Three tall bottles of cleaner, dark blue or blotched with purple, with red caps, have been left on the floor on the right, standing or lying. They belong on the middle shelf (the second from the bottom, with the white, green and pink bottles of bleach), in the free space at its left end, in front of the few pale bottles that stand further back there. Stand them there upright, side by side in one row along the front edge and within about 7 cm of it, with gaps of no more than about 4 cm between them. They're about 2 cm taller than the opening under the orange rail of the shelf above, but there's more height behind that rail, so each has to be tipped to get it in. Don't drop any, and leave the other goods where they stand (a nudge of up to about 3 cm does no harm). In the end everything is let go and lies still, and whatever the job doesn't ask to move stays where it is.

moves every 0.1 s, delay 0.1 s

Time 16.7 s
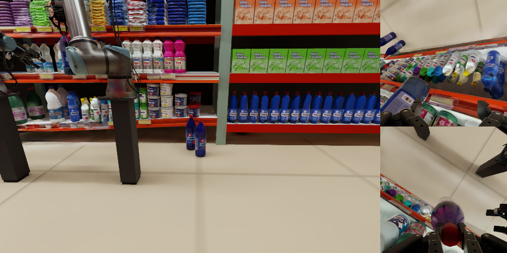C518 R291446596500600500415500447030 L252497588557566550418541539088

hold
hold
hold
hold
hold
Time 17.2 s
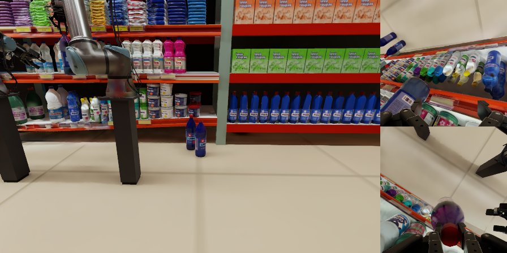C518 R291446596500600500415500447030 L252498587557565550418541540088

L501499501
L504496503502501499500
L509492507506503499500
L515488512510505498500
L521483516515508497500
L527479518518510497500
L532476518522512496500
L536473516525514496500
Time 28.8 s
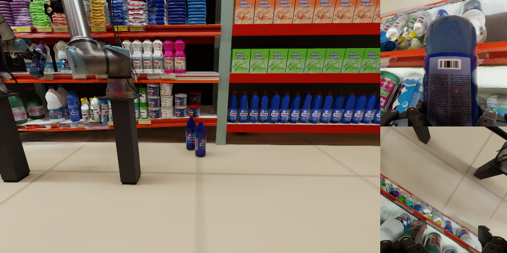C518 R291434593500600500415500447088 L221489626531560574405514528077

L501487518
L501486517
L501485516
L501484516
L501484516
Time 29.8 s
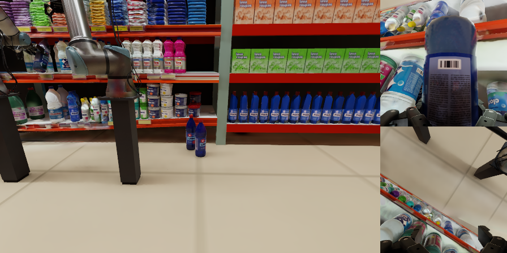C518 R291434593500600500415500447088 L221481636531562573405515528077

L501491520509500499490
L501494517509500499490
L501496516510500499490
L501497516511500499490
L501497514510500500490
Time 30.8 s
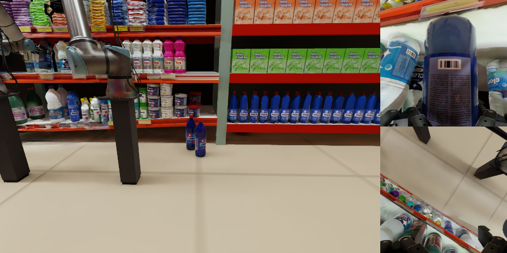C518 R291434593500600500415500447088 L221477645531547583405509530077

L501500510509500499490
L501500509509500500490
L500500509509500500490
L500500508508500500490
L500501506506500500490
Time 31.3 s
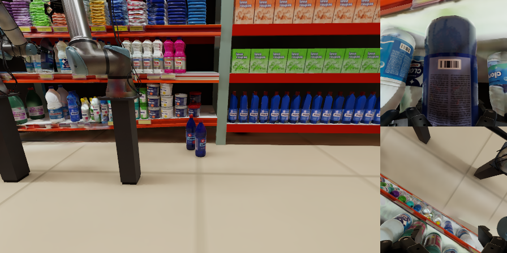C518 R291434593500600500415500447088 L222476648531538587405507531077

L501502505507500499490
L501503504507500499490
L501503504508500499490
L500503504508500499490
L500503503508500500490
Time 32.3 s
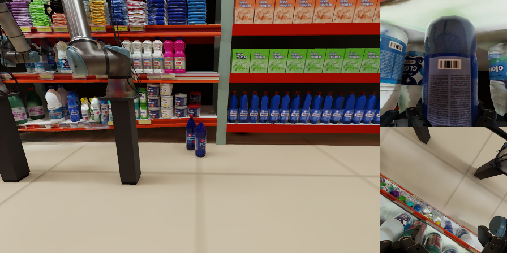C518 R291434593500600500415500447088 L222477651531525592405502532077

L500504499506500499490
L500505499506500500490
L500505499506500500490
L500505499505500500490
L499504499503500500490
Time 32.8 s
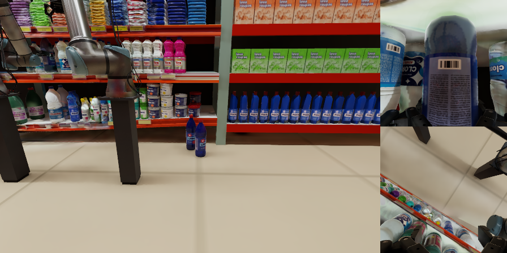C518 R291434593500600500415500447088 L222478651531519593405501532077

L499503499
L499502500
hold
hold
hold
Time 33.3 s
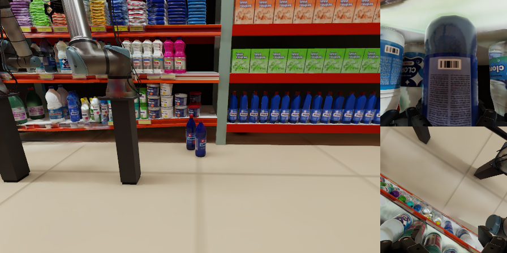C518 R291434593500600500415500447088 L222479651531518593405500532077

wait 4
L500500499500500500514
L500500499500500500511
L500500499500500500511
L500500499500500500511
L500500499500500500510
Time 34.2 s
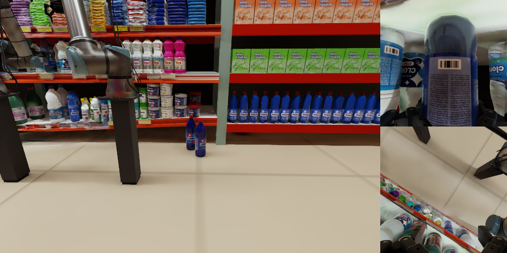C518 R291434593500600500415500447088 L222479651531517593405500532083

hold
L498501494
L497501489
L495501485
L494500482
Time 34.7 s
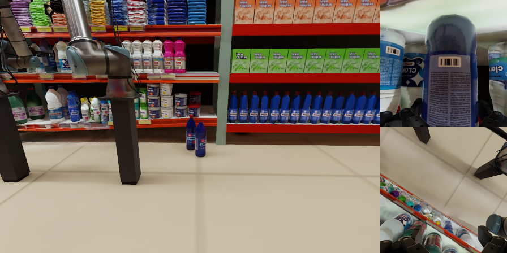C518 R291434593500600500415500447088 L221479649531517593405500532087

L493500481
L493500480
L493500480
L493500480
L493500480
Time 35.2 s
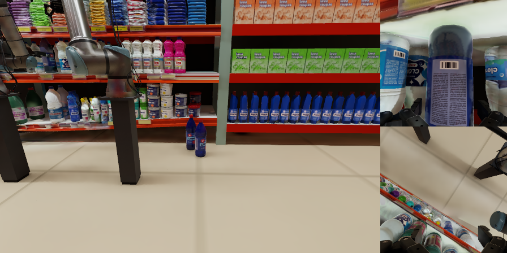C518 R291434593500600500415500447088 L219479643531517593405500532087

L493500480
L493500479
L492500479
L493498480
L493497481
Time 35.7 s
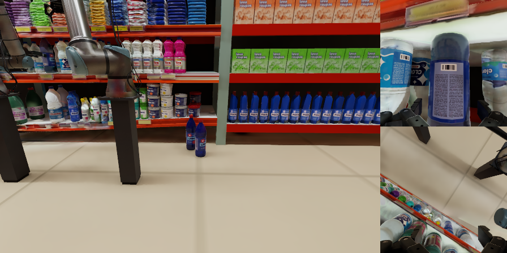C518 R291434593500600500415500447088 L217479637531517593405500532087

L495497485
L495494486
L495492487
L495489486
L494488485
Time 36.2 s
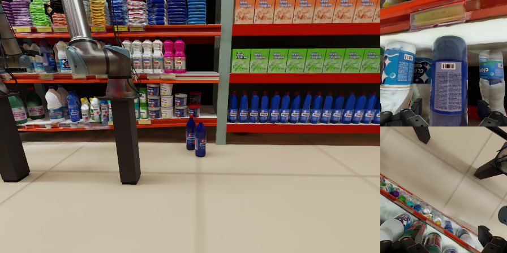C518 R291434593500600500415500447088 L216477632531517593405500532087

L494487485
L494486485
L494486485
L495486485
L496490488
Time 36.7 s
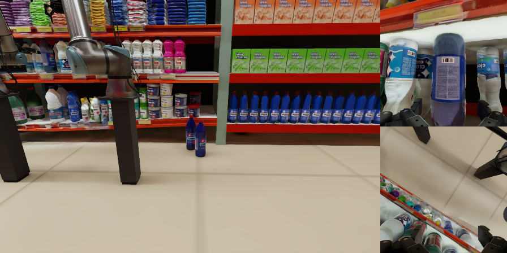C518 R291434593500600500415500447088 L214473628531517593405500532087

L497493492
L498497496
L499499498
hold
hold
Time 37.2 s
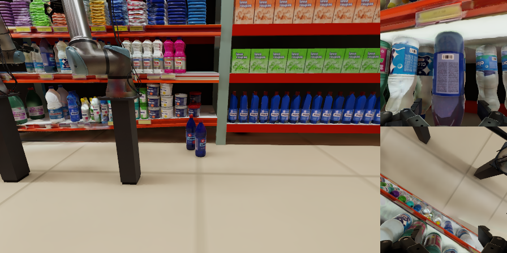C518 R291434593500600500415500447088 L213471625531517593405500532087

hold
R503501502
R511504506500501500500
R523509511500502499500
R540514518501504498500
R557520523501506497500
R574528526501507496500
R590535527500509495500
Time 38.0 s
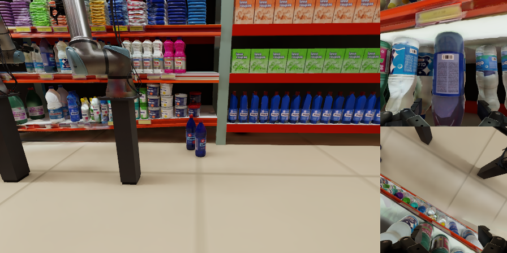C518 R299437597502600500414502450088 L213471625531517593405500532087

R605542524500510494500
R618550518499511493500
R594540511499509494500
R601545504499509494500
R607551495499510494500
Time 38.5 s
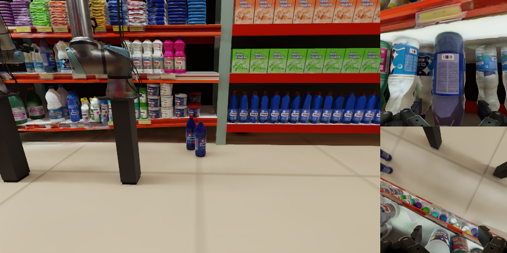C518 R328449605508600499409507459088 L213471625531517593405500532087

R620560485498511493500
R597550484498509494500
R602556474497510494500
R604561463497511494500
R582549468497509495500
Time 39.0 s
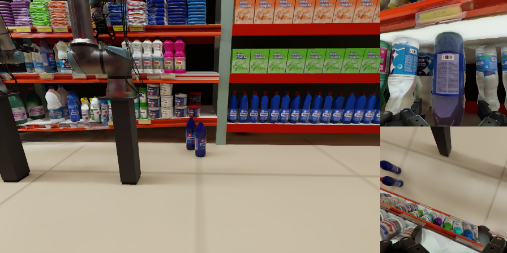C518 R359465602514599496406512468088 L213471625531517593405500532087

R587556457497510495500
R587562447496510494500
R591570435496511494500
R571557445496509495500
R567559438496509496500
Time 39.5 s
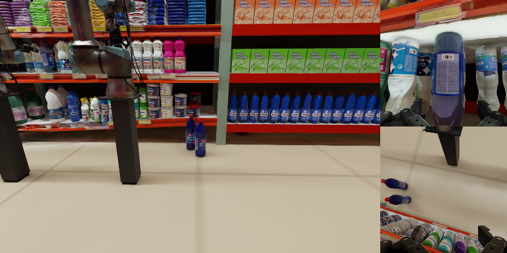C518 R387483589519598491404517477088 L213471625531517593405500532087

R561559434496509496500
R558562428495509496500
R553563425495509496500
R545559428495509496500
R535552435496508497500
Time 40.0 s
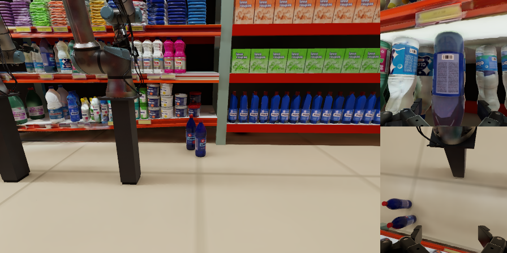C518 R406501569522596484403520486088 L213471625531517593405500532087

R526542446497506498500
R518531460498504499500
R511520474498503499500
R506511485
R503506492
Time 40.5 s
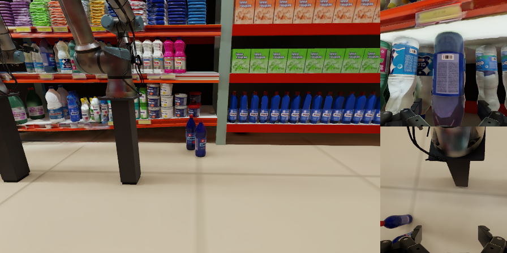C518 R413513555523595480403522491088 L213471625531517593405500532087

R502503496
R501501498
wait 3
R501501504
R506503514501500502500
R514508530502501504500
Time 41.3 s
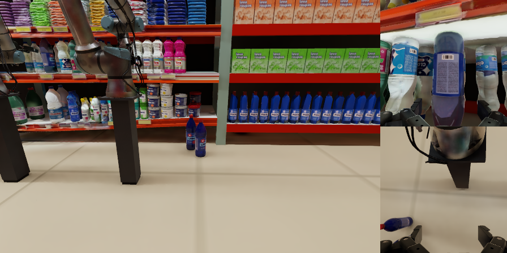C518 R414514553523595479403522492088 L213471625531517593405500532087

R525514549503502506500
R538522567505502509500
R554531581506503510500
R571543592508503512500
R560536573507503509500
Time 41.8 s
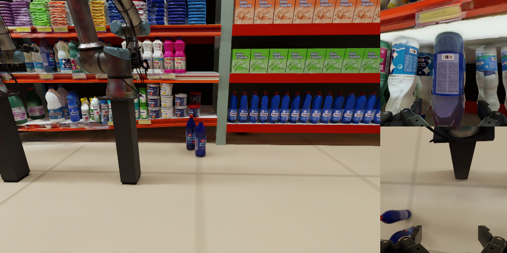C518 R422519568517597482401516494088 L213471625531517593405500532087

R574547574509503509500
R589558573510503509500
R574549557508502507500
R590561556510502507500
R602573551512502506500
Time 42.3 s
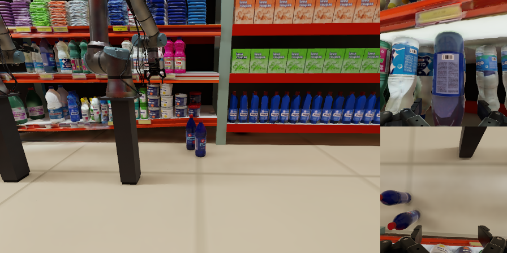C518 R444533591507599490400506499088 L213471625531517593405500532087

R583560538510501505500
R595571533511501504500
R599579524512501503500
R579564517509501502500
R583571510510501502500
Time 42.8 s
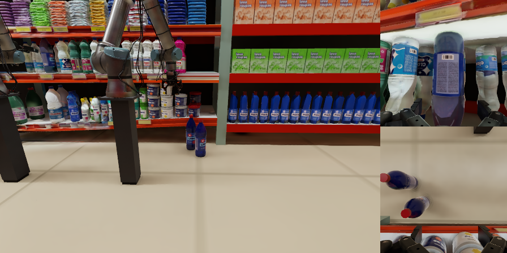C518 R472553603501600501400501501088 L213471625531517593405500532087

R581572503510501501500
R578573497510501501500
R569567494509500500500
R552553493507500500500
R534535495505500500500
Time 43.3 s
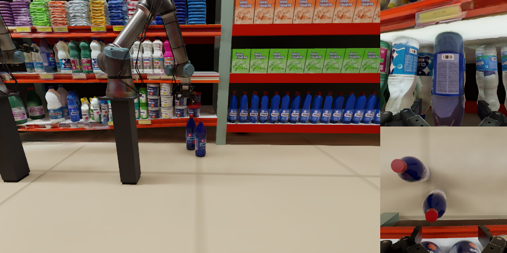C518 R497575604500599511400500502088 L213471625531517593405500532087

R520521497
R510511499
R505506500
R502503500
hold
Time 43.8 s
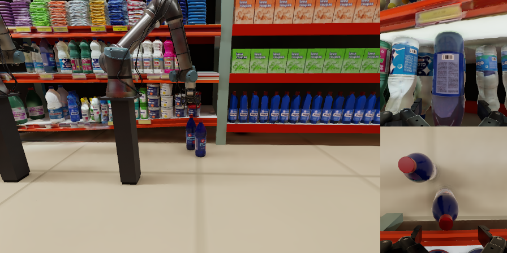C518 R502580603500599514400500503088 L213471625531517593405500532087

hold
hold
hold
hold
R500504501500500500483
R500509502500500499483
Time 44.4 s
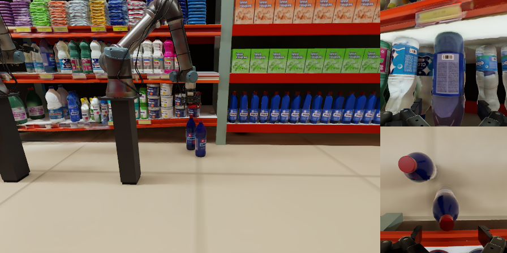C518 R502580603500599514400500502088 L213471625531517593405500532087

R501514503500500499479
R501517504500500499479
R502518504499500500483
R502519504499500500493
R502519504499500500491
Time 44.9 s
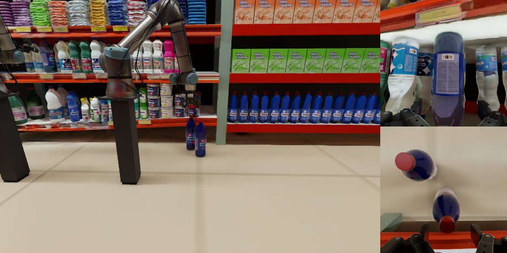C518 R503584604500599514400500502068 L213471625531517593405500532087

R502519504500500500493
R501519503500500500491
R501518503500500500493
R500518503500500500491
R500517503500500500492
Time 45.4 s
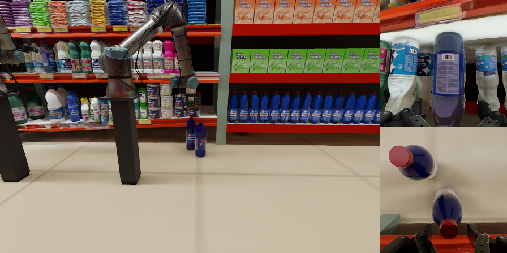C518 R503590605500599514400500502059 L213471625531517593405500532087

R500514502500500500494
R500510502500500500492
R500507501500500500494
R500504501500500500460
R500503501500500500460
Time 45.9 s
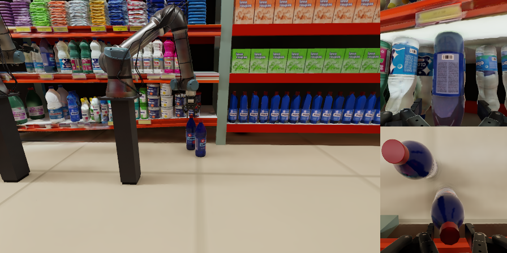C518 R503594606500599514400500502051 L213471625531517593405500532087

R500502500500500500460
R500501500500500500460
R500501500500500500461
R500501500500500500470
R500501500500500500470
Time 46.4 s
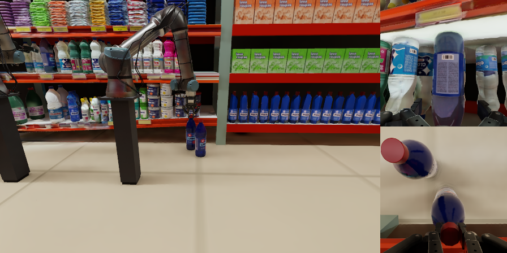C518 R503594606500599514400500502031 L213471625531517593405500532087

R499501500500500500470
R499495498
R499490497
R499484495
R499480495
R502475496
R502474496
R502480496
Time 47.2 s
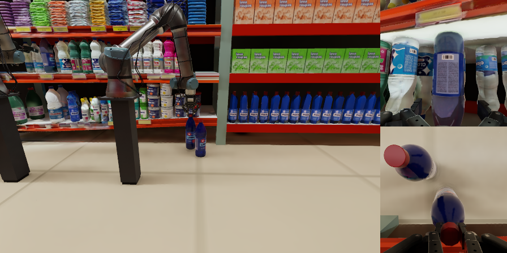C518 R502591605500599513400500502031 L213471625531517593405500532087

R502485498
R502490499
R502493500
R502495500
R502496500
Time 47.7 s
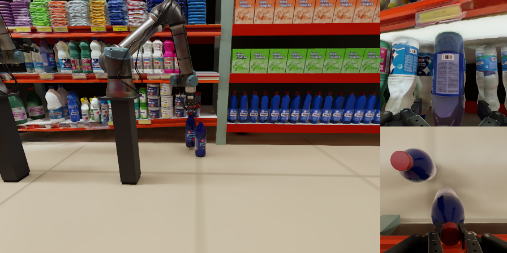C518 R502587604500599513400500502031 L213471625531517593405500532087

R502496500
R502497500
R501498501
hold
hold
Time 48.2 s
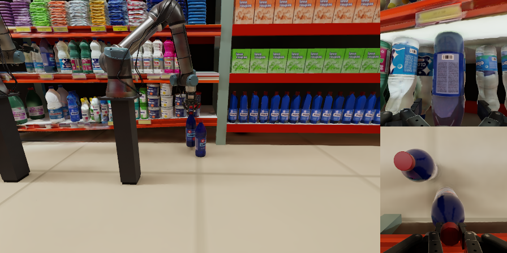C518 R503586604500599514400500502031 L213471625531517593405500532087

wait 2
R499498500
R495490501
R490477501
R482461500
R472446499
R463432496499501501490
R452420492
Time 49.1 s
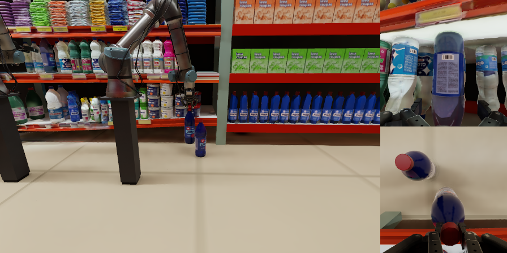C518 R499578604500599514400500502030 L213471625531517593405500532087

R442412487
R431408481498500501490
R421407473
R413410465
R431433470
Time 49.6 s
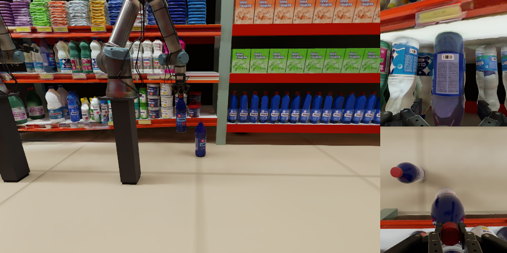C518 R482551600499599513400499502030 L213471625531517593405500532087

R426439464499501500490
R422445458498501501490
R413448449
R407453441
R406462436
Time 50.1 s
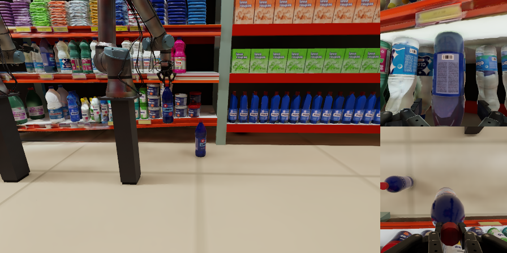C518 R458531589499599512400499502030 L213471625531517593405500532087

R408473433
R414484434498501500490
R421494436
R431501441
R441507447
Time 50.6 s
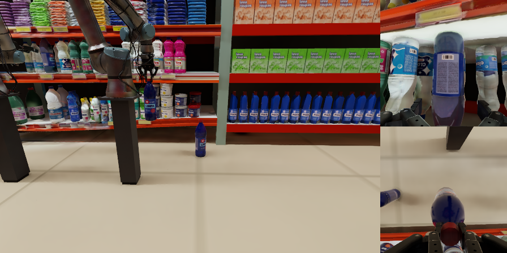C518 R432523569499599510400498503030 L213471625531517593405500532087

R451509454
R462510463
R473509473
R483507483
R491505490
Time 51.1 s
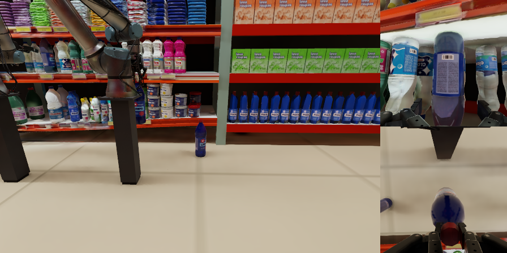C518 R418524556499599510400498503030 L213471625531517593405500532087

R495503494
R498502497
R499501498
hold
R500499501499500501490
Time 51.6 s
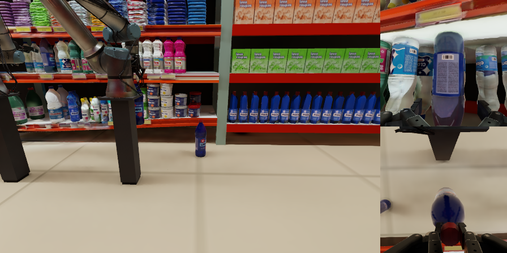C518 R416525555499600510400498503030 L213471625531517593405500532087

R499492506499499501490
R498481515499497500490
R496468527500495500490
R492455539500493499490
R485442551500491499490
R477432562500489499490
